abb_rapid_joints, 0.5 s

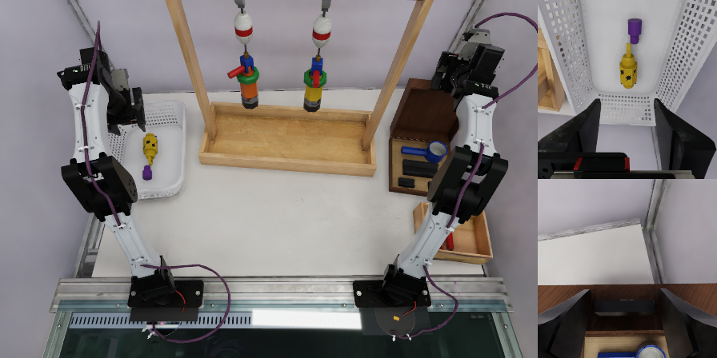R joints -22 116 108 -18 -10 -5, 556 -496 242, 89 -16 -43, -18 -98 -1, 65. L joints 15 117 125 -76 2 5, 416 415 209, 37 7 -93, -18 98 0, 68. Camera -180 3 948, 50 2 -87, 0 -100 -2
T_ROB_R: MoveAbsJ [-22.1,115.7,108.1,-18.2,-10.5,-4.5], vmax, fine, tool0;
T_ROB_R: g_MoveTo 64.6;
T_ROB_L: MoveAbsJ [14.7,116.5,124.8,-76.2,1.7,4.5], vmax, fine, tool0;
T_ROB_L: g_MoveTo 68.3;

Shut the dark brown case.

T_ROB_R: MoveAbsJ [-22.0,115.7,108.0,-18.5,-10.2,-4.7], vmax, fine, tool0;
T_ROB_R: g_MoveTo 52.7;
T_ROB_L: g_MoveTo 68.0;
